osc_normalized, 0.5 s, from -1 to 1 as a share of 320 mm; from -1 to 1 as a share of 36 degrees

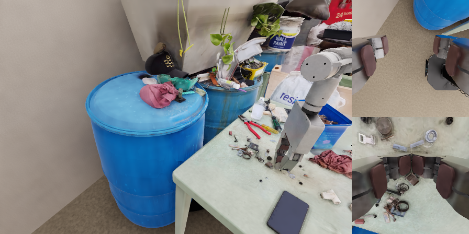R 524 -434 5, 2 0 -100, -95 31 -2, 12. L 267 511 272, 30 -2 -96, 0 -100 2, 102. Base. Camera 56 -1 578, 83 0 -56, 0 -100 0

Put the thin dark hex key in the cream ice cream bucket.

[-0.043, 0.015, 0.000, 0.000, 0.003, -0.172, 0.76, 0.000, 0.000, 0.000, 0.000, 0.000, 0.000, -1.00, 0.000, 0.000, 0.001]
